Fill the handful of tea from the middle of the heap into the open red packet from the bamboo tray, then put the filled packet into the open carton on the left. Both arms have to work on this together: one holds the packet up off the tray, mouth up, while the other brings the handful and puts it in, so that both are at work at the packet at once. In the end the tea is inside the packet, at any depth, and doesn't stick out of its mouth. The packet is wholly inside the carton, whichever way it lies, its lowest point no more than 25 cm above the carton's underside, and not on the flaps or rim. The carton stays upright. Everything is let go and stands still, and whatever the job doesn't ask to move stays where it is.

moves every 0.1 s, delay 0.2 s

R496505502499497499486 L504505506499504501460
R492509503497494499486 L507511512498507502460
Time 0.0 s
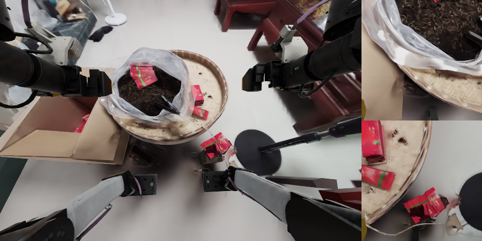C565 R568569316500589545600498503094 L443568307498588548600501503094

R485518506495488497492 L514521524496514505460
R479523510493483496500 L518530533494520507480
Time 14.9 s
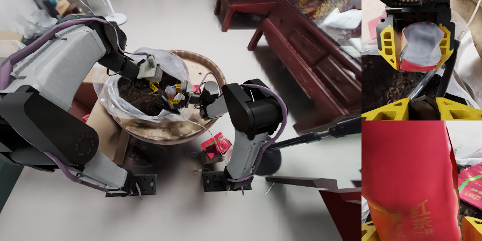C565 R490607336401500515515480597057 L483592328565575509486523404020

L501495502
L500500503
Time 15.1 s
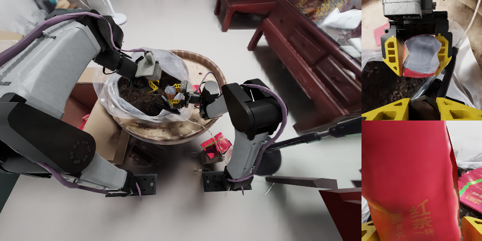C565 R490606336401499514514478597056 L484588327567573510487526404020

L499501502
L499501502
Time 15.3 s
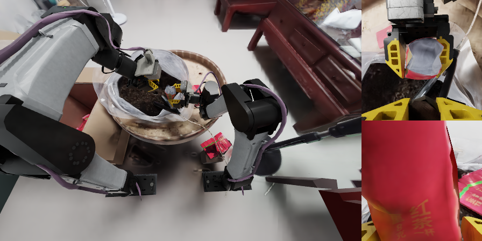C565 R490606335401499514514477596056 L484587327568573511487527405020

L499501502
L499502502
L499502502
L499502502
L499502502
L499502502
L499502502
L507503500501500502500
L515504498503499504500
L522506495504499507500
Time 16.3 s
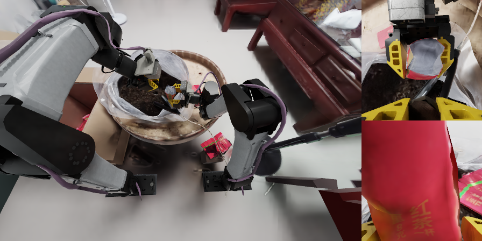C565 R490606335401499514514478597056 L484586327568573511487527405020

L523506493505498508500
L518502495506497508500
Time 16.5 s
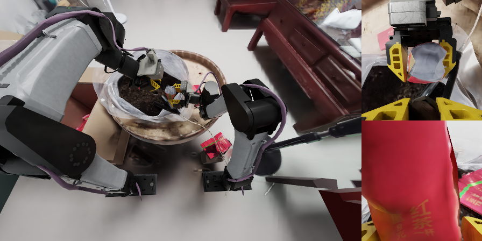C565 R490606335401499514514478597056 L487587327567573511485528405020

L512502499506496507500
L508503501504496506500
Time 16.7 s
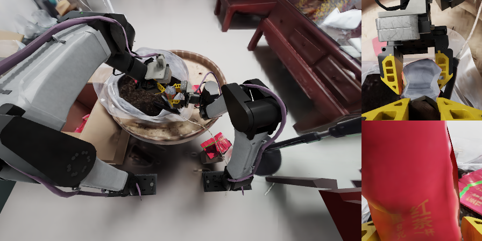C565 R490606335401499514514478597056 L492588325565576511483529406020

L505506502503496505500
L503507501502497504500
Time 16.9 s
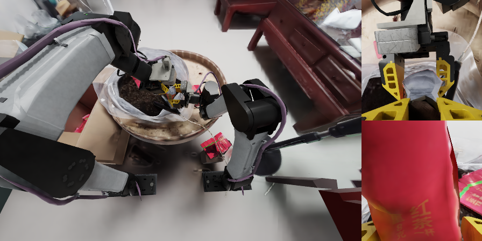C565 R490606335401499514514478597056 L494588325563577514483531406020

L503508501502497503500
L503506501503498503500
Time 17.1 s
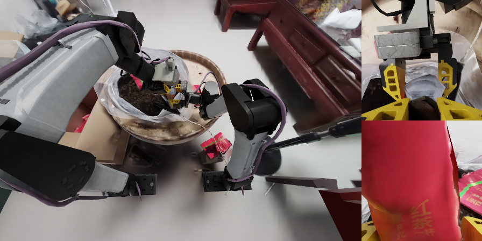C565 R490606335401499514514478597056 L495589325561578515483531406020

L503505500503498502500
L502503500503498502500
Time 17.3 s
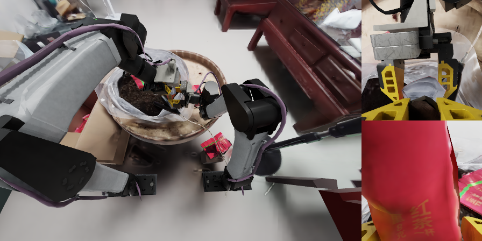C565 R490606335401499514514478597056 L496591325560578515484530406020

L499502500502498501500
hold
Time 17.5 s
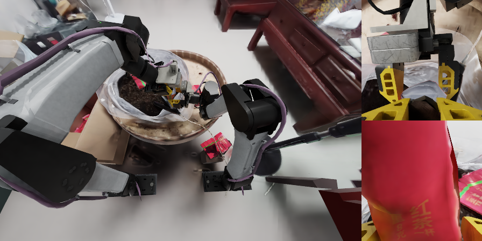C565 R490606335401499514514478597056 L497592325560579515484531406020

L498500499
L498500498
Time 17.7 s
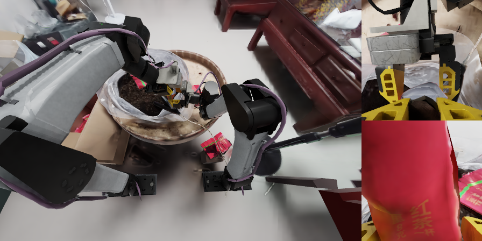C565 R490607335401499514514478597056 L497592326560579516484531406020

L498500498
L498500499
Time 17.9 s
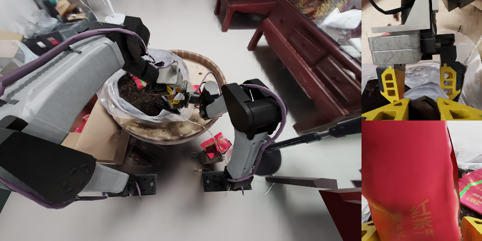C565 R490607335401499514514478597056 L497592326560579516484531406020

hold
hold
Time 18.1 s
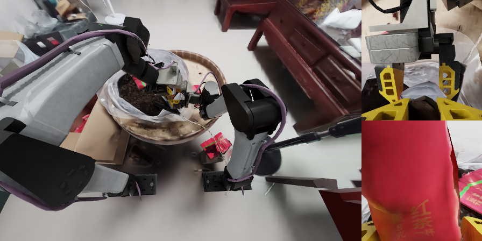C565 R490607335401499514514478597056 L497592325559579517485531406020

hold
L500500500500500501540
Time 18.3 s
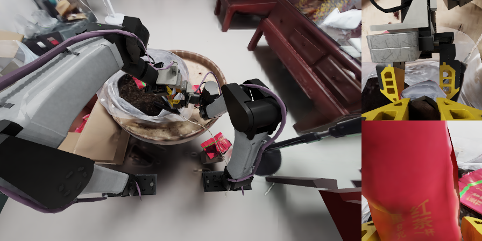C565 R490607335401499514514478597056 L497592325559579518485532407020

L500500499500501500540
L501499499500501500527
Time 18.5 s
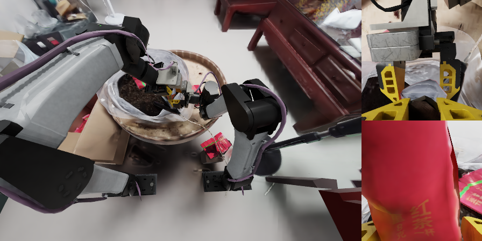C565 R490607335401499514514478597056 L497592325559579518485532407028

hold
hold
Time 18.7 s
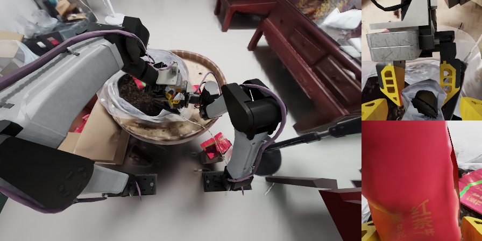C565 R490607335401499514514478597056 L497592325558579518485532407059

hold
hold
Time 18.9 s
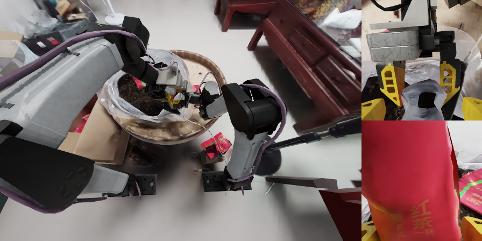C565 R490607335401499514514478597056 L497592325558579518485532407062

hold
hold
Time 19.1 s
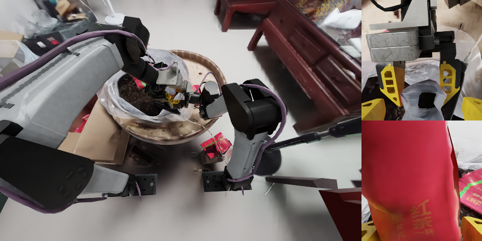C565 R490607335401499514514478597056 L497592325558579518485532407062

hold
hold
hold
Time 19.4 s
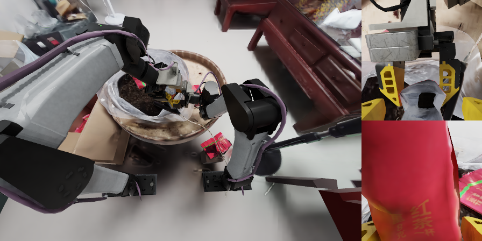C565 R490607335401499514514478597056 L497592325558579518485532406062

L500504502
L500508504
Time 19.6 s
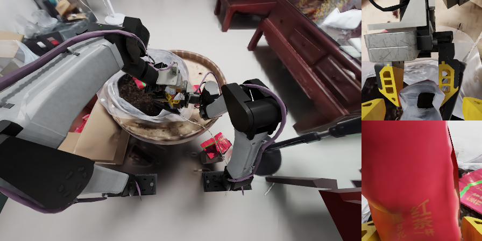C565 R490607335401499514514478597056 L497592325558579517485532406062

L500509504
L500512505
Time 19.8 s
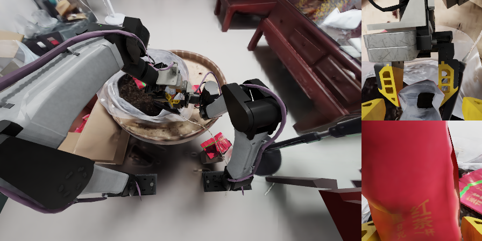C565 R490607335401499514514478597056 L497592325558579517484532406062

L499515505
L499517505
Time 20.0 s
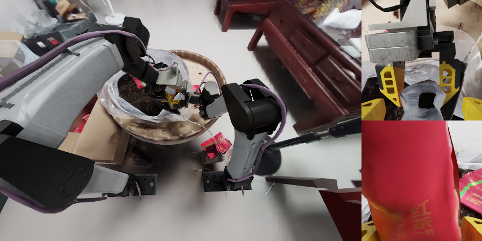C565 R490607335401499514514478597056 L497592325558579518484533407062

L499518506
L499516506
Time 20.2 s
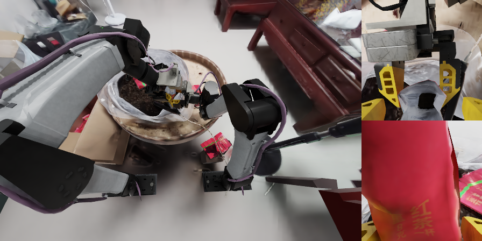C565 R490607335401499514514478597056 L497593326558579518484533407062

L500516506
L500517506
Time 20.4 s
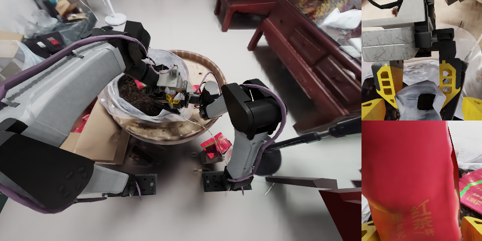C565 R490607335401499514514478597056 L497595326558579518484533407062

L500516505
L499515505
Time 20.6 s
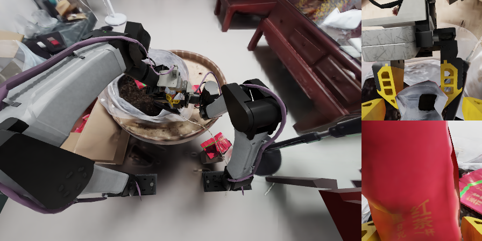C565 R490607335401499514514478597056 L497595326559579518484534407062

L499513504
L500513503
